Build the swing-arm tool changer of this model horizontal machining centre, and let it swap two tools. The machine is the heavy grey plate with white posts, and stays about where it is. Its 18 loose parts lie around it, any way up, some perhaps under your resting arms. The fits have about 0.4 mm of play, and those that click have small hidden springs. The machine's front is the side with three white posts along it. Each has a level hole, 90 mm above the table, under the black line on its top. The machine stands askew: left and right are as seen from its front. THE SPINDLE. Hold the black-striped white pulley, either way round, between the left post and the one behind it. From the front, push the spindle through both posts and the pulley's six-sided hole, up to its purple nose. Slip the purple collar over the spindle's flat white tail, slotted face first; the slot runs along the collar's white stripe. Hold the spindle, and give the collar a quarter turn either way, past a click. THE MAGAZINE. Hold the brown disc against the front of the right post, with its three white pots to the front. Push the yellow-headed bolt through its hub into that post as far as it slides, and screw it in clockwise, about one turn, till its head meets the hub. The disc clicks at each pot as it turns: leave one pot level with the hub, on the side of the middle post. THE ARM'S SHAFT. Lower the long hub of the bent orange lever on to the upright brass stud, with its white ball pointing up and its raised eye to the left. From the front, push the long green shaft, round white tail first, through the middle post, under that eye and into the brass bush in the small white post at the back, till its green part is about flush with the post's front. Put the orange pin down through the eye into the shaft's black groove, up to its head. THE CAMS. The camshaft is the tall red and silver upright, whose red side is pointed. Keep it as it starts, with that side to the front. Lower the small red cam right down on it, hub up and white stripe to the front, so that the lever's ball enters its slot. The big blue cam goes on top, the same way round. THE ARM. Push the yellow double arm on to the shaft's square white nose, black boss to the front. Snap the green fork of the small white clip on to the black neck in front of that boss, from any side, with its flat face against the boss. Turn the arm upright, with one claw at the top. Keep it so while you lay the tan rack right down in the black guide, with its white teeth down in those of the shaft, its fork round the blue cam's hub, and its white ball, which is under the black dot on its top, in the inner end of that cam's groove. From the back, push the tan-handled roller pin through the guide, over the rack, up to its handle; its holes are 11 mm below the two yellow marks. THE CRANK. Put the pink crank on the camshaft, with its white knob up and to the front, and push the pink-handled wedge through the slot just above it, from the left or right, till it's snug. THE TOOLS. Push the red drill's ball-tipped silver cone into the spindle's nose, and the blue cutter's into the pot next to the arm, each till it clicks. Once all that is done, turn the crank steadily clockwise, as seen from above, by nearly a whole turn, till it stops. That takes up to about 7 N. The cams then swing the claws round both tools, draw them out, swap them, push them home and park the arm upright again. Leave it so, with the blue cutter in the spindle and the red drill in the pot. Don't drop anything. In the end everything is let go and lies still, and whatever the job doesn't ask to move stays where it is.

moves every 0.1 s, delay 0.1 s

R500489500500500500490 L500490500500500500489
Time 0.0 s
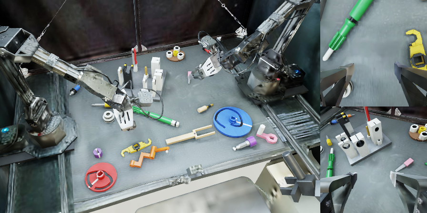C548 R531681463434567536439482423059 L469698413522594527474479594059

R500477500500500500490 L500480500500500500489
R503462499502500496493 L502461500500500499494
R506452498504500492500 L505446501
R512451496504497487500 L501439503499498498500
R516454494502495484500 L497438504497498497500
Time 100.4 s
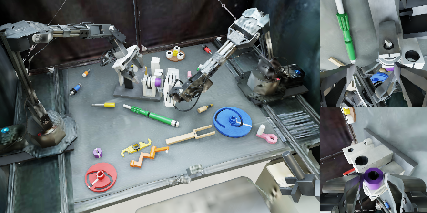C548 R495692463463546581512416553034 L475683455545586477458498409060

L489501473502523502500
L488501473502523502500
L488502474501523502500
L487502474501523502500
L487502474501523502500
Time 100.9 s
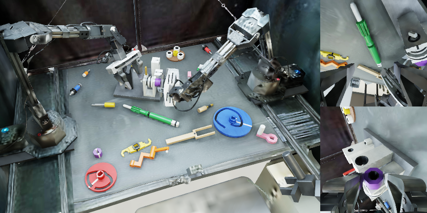C548 R495692463463546581512416553034 L470683445534588467430500428060

L487502473501523502500
L487502473500523502500
L487502474500523502500
L487502474500523502500
L487502474499523502500
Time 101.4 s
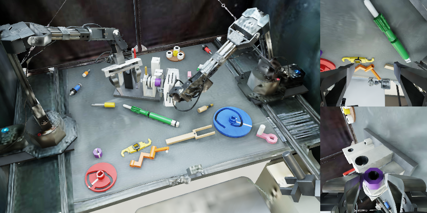C548 R495692463463546581512416553034 L465683433518589458409499459060

L487502474499523502500
L486502474499523502500
L486502474499523501500
L486502474499523501500
L486502475498523501500
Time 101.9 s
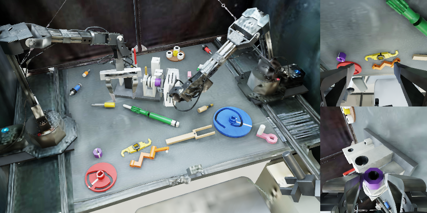C548 R495692463463546581512416553034 L460683424503589454401498489060

L486502475498523502500
L486502474498523502500
L486502475498523502500
L486502475497523502500
L485502475497523502500
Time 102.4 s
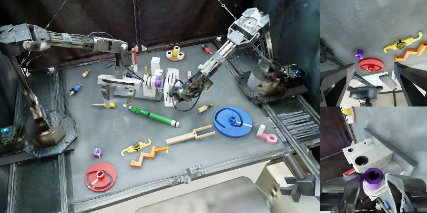C548 R495692463463546581512416553034 L455683413487587453403497523060

L485502475497523502500
L485502475497523502500
L485502475496523503500
L485502475496523503500
L486502475496523503500
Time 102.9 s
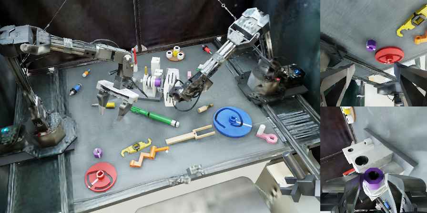C548 R495692463463546581512416553034 L449683401469585457418499557060

L485503476495522504500
L486509477495521504500
L486515479496520505500
L489524481496518504500
L490532483496515504500
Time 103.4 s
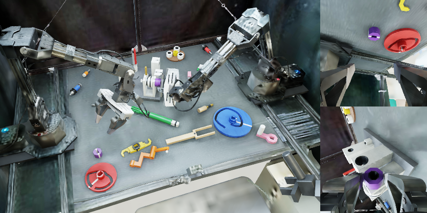C548 R495692463463546581512416553034 L444687392455581463437500578060

L492536488498511503500
L493534493499507503500
L494530495499505503500
L495525497499504503500
L496519498500503502500
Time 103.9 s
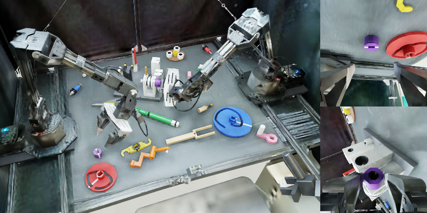C548 R495692463463546581512416553034 L443699388450580466445502584060

L496515499500503502500
L496514499
L496513499
L496512499
L496510499
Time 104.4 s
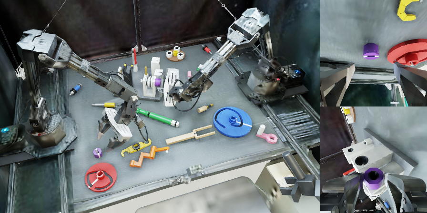C548 R495692463463546581512416553034 L443704388450580467447502585060

L496509500
L496510499
L496509499
L496507500
L496507500
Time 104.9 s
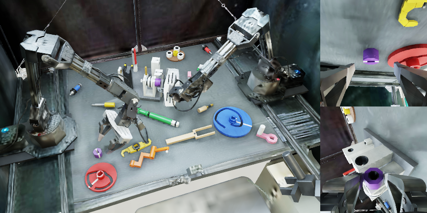C548 R495692463463546581512416553034 L443706388450580467447502585060

L496506500
L496505500
L496504500
L496503499
L497502499
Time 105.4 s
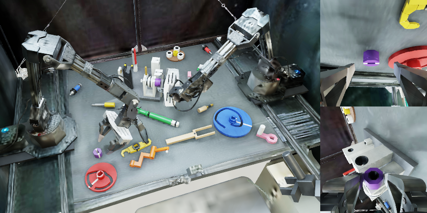C548 R495692463463546581512416553034 L442707388449579467447501585060

L498501500
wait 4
L497504499
L496507498
L495511497
L494512496500501501500
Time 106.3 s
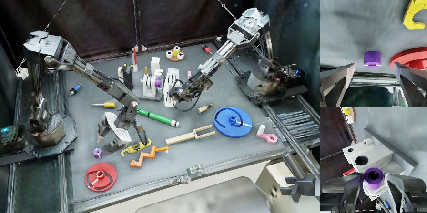C548 R495692463463546581512416553034 L441710388448579467448501585060

L495510496
L495508496
L496507497
L496506497
L496506498
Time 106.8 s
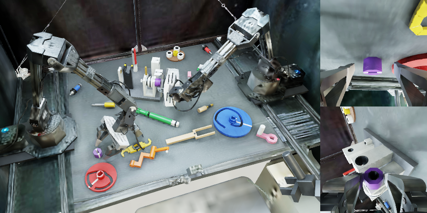C548 R495692463463546581512416553034 L439713386447578468448500586060

L498504498
L498504498
L497504498
L497503498
L498503498
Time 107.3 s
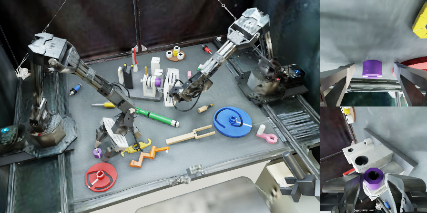C548 R495692463463546581512416553034 L438714386447578467448501586060

L499502499
L499502499
L499502499
L499502499
L499502499
L499502499
L499502499
L499502499
L499502499
L499502499
L499502499
L499502499
L499502499
L499502499
L499502499
L499502499
L499502499
L499502499
L499502499
L499502499
L499502499
L499500500
L499498500
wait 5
L500499500500500500460
L501499500500500500460
L501500500500500500460
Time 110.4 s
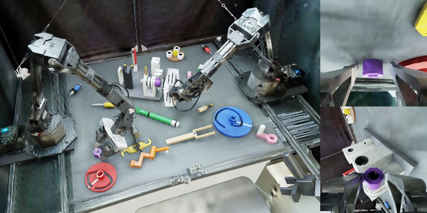C548 R495692463463546581512416553034 L437714386446578468449501586029

L501500500500500500472
L501500500500500500472
L501500500500500500472
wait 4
L501494500
L501488500
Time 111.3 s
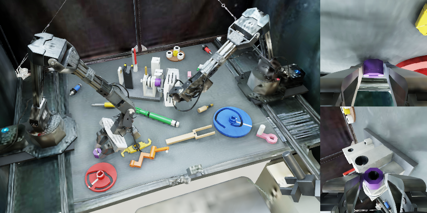C548 R495692463463546581512416553034 L437713386446577468449500586029

L502478499
L504471499
L504473499
L504478500
L504486500
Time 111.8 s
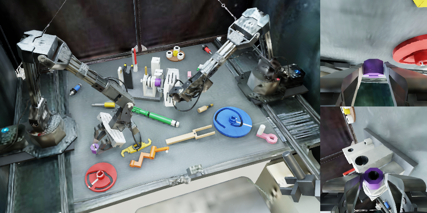C548 R495692463463546581512416553034 L436704386445577468449500586029

L504490500
L505493500
L505494500
L505496500
L505497500
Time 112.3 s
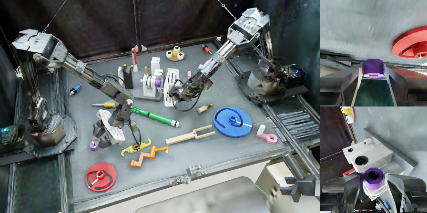C548 R495692463463546581512416553034 L436702386445577468449500586029

L504498500
L504498500
L504498500
L504499500
L504499500
L504499500
L504499500
L503499500
L502499500
L502499500
L502499500
L502499500
L502499500
L502499500
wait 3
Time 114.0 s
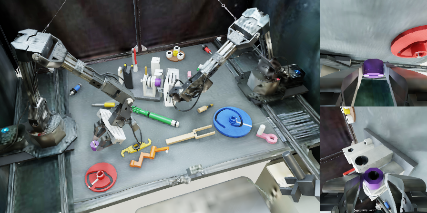C548 R495692463463546581512416553034 L437701386446578468449500586029

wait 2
L503501502504499500490
L505501504507498501490
L510501507513496503490
L513501510517495505490
L514502512519495505490
L514502513520495505490
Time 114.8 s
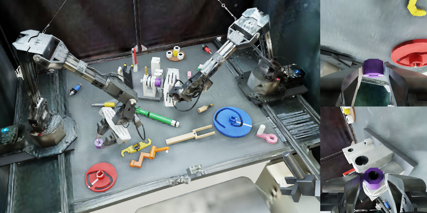C548 R495692463463546581512416553034 L442701389446581480443482580029

L515503513520494504490
L515503513520494503490
L515503513520494502490
L515502513521494501490
L515502513521493500490
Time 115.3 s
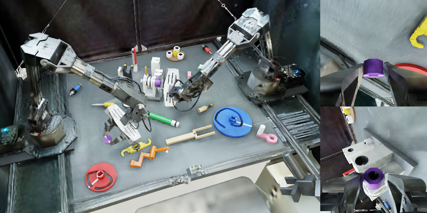C548 R495692463463546581512416553034 L449701394445583499436458564029

L515502513521494499490
L515502513521494498490
L516502513521494498490
L515502513520493497490
L515502514520493496490
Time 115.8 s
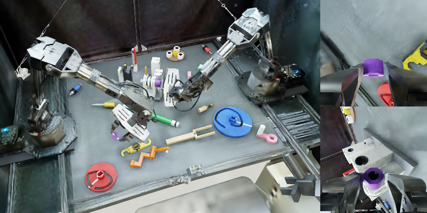C548 R495692463463546581512416553034 L456700399448583519427445541029

L515502514520494494490
L516502514520494494490
L515501513520494493490
L516501513520494492490
L516501513519494491490
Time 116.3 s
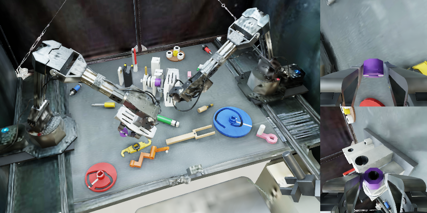C548 R495692463463546581512416553034 L462700404454581537417446515029

L515501513519494491490
L515501514519494490490
L515501514518494490490
L515501513518495489490
L516501513517495488490
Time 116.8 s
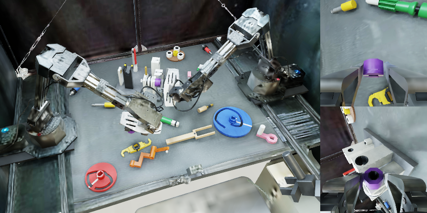C548 R495692463463546581512416553034 L469700409462576553409460492029

L517501513517495487490
L516501513516496486490
L516501513516496486490
L515502512515496486490
L513505511513497488490
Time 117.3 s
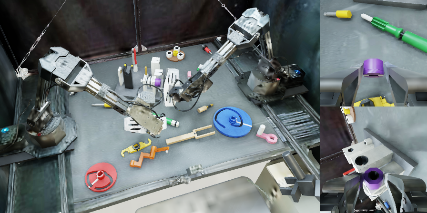C548 R495692463463546581512416553034 L475700413473569567404485477029

L512508510511498489490
L509513508509499492490
L506515507507499494490
L502513505505500498490
L499512505
